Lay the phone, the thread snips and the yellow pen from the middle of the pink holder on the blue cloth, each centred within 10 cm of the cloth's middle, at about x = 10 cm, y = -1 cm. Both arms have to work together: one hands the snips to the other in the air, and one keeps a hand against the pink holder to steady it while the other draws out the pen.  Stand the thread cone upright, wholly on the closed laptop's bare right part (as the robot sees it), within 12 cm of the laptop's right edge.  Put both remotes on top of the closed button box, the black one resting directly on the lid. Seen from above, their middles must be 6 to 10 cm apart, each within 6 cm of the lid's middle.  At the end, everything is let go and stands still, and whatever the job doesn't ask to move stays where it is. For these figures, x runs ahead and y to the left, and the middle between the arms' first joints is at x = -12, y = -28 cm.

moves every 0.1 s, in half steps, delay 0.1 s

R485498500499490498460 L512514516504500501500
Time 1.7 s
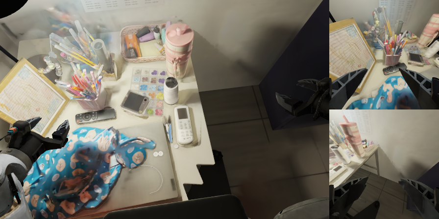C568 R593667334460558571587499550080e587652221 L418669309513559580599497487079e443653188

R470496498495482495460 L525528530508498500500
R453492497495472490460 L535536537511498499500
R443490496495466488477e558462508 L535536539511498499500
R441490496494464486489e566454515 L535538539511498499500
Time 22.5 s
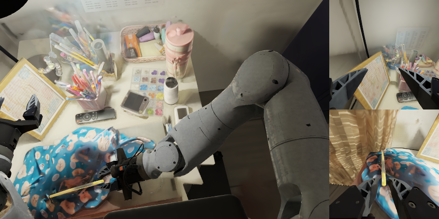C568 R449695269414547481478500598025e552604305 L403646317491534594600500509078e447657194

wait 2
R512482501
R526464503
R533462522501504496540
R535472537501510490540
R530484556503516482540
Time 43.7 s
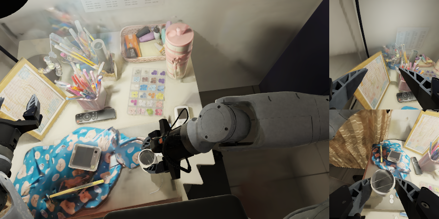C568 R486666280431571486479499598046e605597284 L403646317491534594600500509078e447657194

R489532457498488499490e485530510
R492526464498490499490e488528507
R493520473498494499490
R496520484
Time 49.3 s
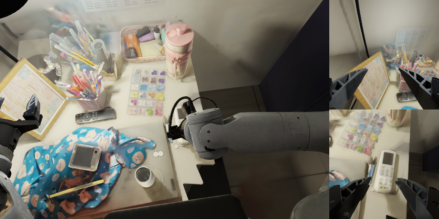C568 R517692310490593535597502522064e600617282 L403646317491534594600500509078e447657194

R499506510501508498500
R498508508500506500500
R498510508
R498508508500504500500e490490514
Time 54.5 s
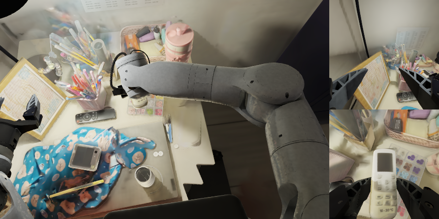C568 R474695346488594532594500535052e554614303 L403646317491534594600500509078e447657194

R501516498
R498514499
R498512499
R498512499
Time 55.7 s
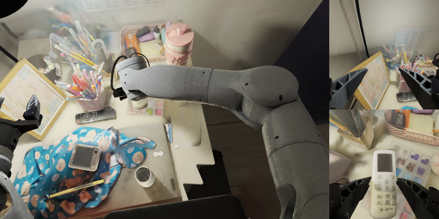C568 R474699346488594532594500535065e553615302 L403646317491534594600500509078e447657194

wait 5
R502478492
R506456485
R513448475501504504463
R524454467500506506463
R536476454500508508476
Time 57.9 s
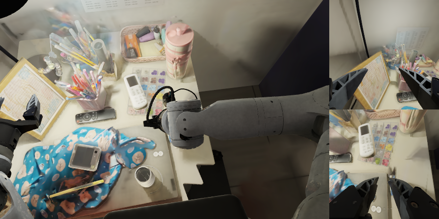C568 R498689314480592535598516515029e589616292 L403646317491534594600500509078e447657194

R528514468499502502500
R529518463
R525514472
R519512476
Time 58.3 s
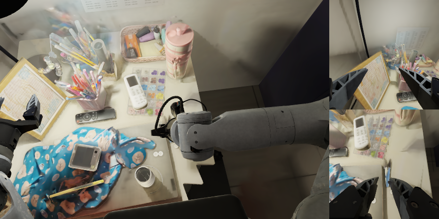C568 R503691308479591535598517514029e594616288 L403646317491534594600500509078e447657194

R516510482500502500500
R510512488
R506512493
R505512497
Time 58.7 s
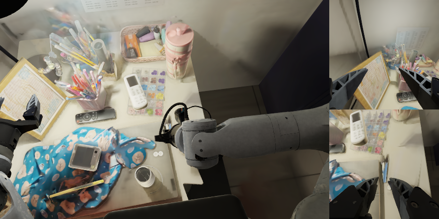C568 R506694305479591535598517514029e596617286 L403646317491534594600500509078e447657194

R506510500
R505510497
R504510499
R504512499
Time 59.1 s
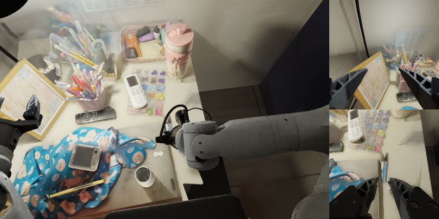C568 R506696305479591535598517514029e596617286 L403646317491534594600500509078e447657194

R504506499
hold
hold
hold
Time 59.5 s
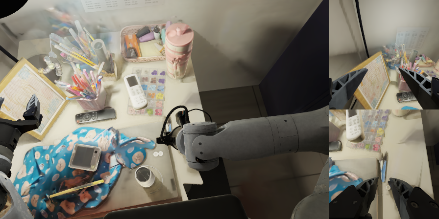C568 R507697305479591535598517514029e596618285 L403646317491534594600500509078e447657194

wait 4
R500514500499498502500
R499526502
R501532502
R496528505
R494526507
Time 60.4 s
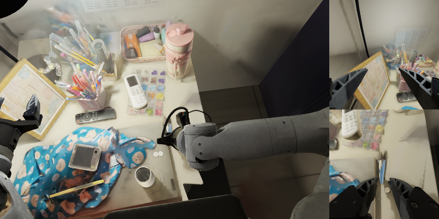C568 R507701306478591535597518514029e596619285 L403646317491534594600500509078e447657194

R493526509
R496516505502498492500
R502508501502498486500
R501504498501498482500
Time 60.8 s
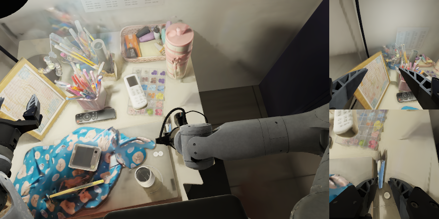C568 R506705307482592536598514514029e593621286 L403646317491534594600500509078e447657194

R504504501502498478500
R500504500502498484500
R498502501503500490500
hold
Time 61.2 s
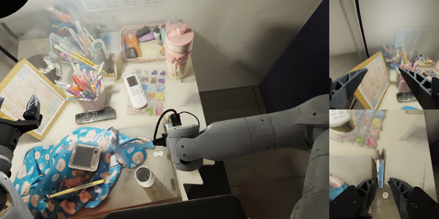C568 R507705307493593537599502515029e587622289 L403646317491534594600500509078e447657194

hold
R500502500500498500471
R500502500500498500471
R502500501499500498484
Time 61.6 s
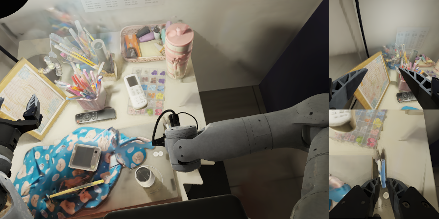C568 R507706307494593537599501515014e586623290 L403646317491534594600500509078e447657194

R502500501499500498489
R500500500500500500489
R500500500500500500489
R500480500
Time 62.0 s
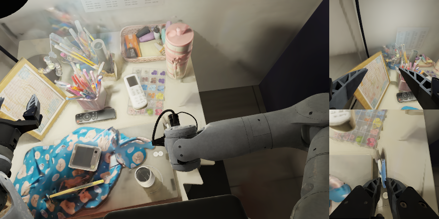C568 R507706307494593537599500515012e586622290 L403646317491534594600500509078e447657194

R500458500
R495446505
R496446505
R497466503e501474511
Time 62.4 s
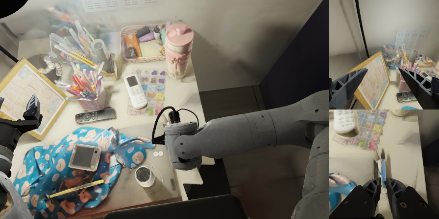C568 R507699306495593536599499515012e586620291 L403646317491534594600500509078e447657194

R495486503e499482510
R498496501
R496498499
R496498501
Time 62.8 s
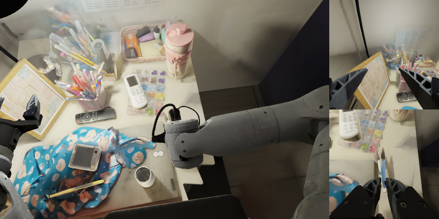C568 R507696307495593537599499515012e587617292 L403646317491534594600500509078e447657194

R496496501
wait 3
R496498501501492502490
R493496504501484502490
R494494507501474502490
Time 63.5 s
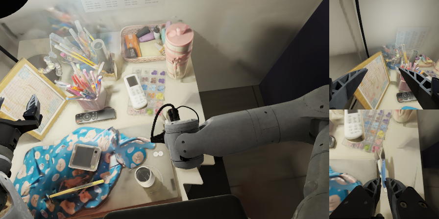C568 R506695307492593537598501519012e587617292 L403646317491534594600500509078e447657194

R491490510503466505490
R492490512503464505490e526468497
R492490512503464505490
R492488514503464505490
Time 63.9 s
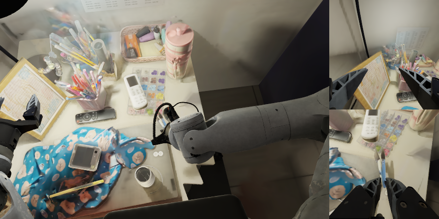C568 R503694308479591534590505543012e591612292 L403646317491534594600500509078e447657194

R492490512503464505490
R492490514503466505490
R492492512503466505490 Le490496493
R492492514503464505490 Le488496492
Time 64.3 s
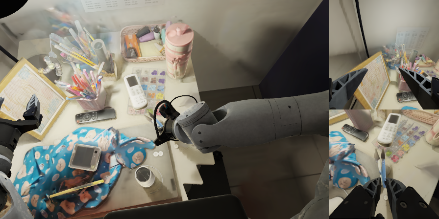C568 R499691310465590528574508566012e595607290 L403646317491534594600500509078e447657194

R494494515503464503490
R495492517503466503490e510494493
R494492515503466505490e510496493
R492492514502466507490
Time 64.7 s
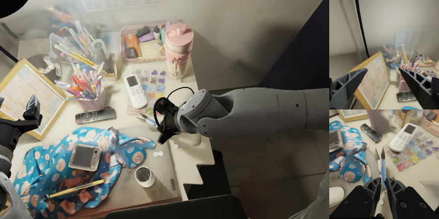C568 R496689311455587518552510585012e597604290 L403646317491534594600500509078e446656193

R492492512503466505490
R494492515503466503490
R492492514503464503490
R491492516503464505490 L526500512498510501468
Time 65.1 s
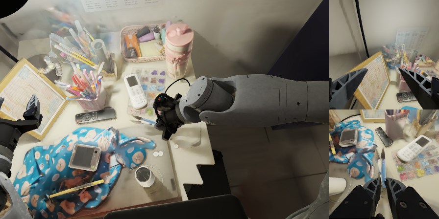C568 R493687313447585506527510596012e597601291 L403646317491534594600500509078e445656193

R489492516503466505490 L554500522493518502468e460494501
R491494516503470503490 L570504524493524502481e454492501
R492494512503474503490e484498512 L575504521493526504500
R495496511503478503490e487502509 L568508517493524502500
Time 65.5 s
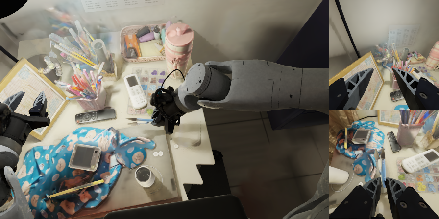C568 R490685315444582493502509600011e593598294 L414647321503538592600501497047e439655193

R491494510501476504490 L565514506495524503500
R491496510501474502490 L565524498493524502500
R494496513503478503490 L560530492491522502500
R493496509503478503490 L560530492493524502500
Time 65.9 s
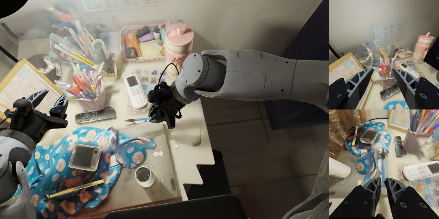C568 R488683316443581484483508598011e589597297 L428650322518542589598503479047e433653193

R493496509501476502490 L563534489493524502500
R493496510501476502490 L560534488491522502500
R494496513503476503490 L562534489491524502500e466484496
R493496510503476503490e474508511 L563534489493524504500e463484500
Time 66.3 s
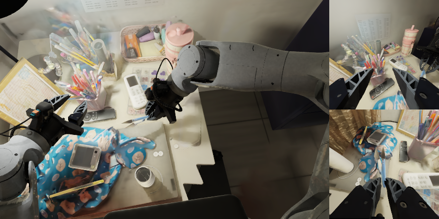C568 R486682317444579474465506594011e584596299 L440656320532547583593503463047e428650191

R493496510501478502490e474510509 L560536486493522504500
R489496509501478504490 L560532480491524502500
R489496509501476504490 L562532474491526502500
R491496508501476502490 L557528475493522502500
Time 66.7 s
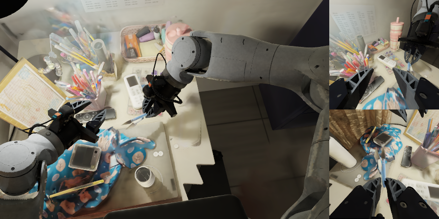C568 R485680318448578465449504586011e578597302 L453663316544552573585502447047e422648191

R491498508503480503490 L550524471493520502500
R493498509501484502490 L543520467493518502500
R496498507501486502490 L534514470496514501500
R496500505502488501490 L530510475498512501500
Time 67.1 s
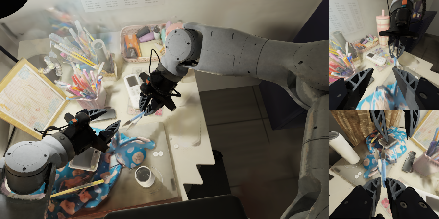C568 R483679319451577459436501577011e573597304 L462667311553555564577501436047e418645191

R497500503500492500490 L523510479498510501500
L516504488498508499500
R499500502500496500490 L511506497
L512508501
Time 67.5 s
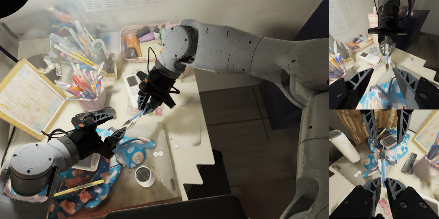C568 R482679320453577456432501574011e570597304 L467669307557557560573500432047e417644191

R498502501500496500490 L512508503499502502500
R499502502 L509506505
R499502502500496500490 L505506505
L505506504
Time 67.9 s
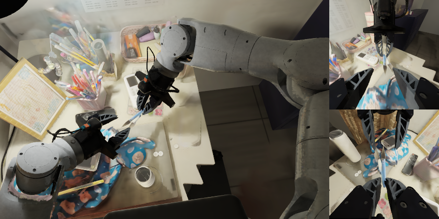C568 R482678320455577455430501571011e569597305 L469671307557557559572500430047e417645192

R499502502500498500490e501510498 L507506504500502500500
L507506504
L501504502
hold
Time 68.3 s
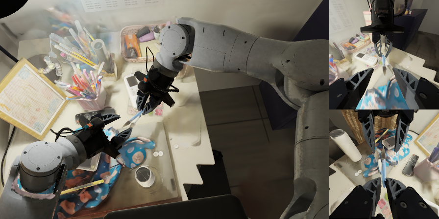C568 R482679320455577454429500570011e568598305 L470672308558557559571500430047e417645193

hold
hold
hold
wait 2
L513506506
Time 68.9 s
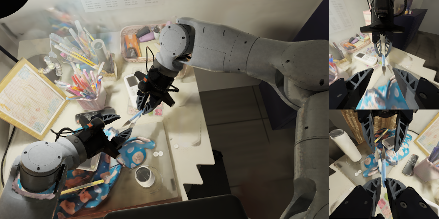C568 R482679320455577454429501570011e568599305 L470672308558557558571500430047e417645193

L526514510
L522510504
L517510507
L515512515
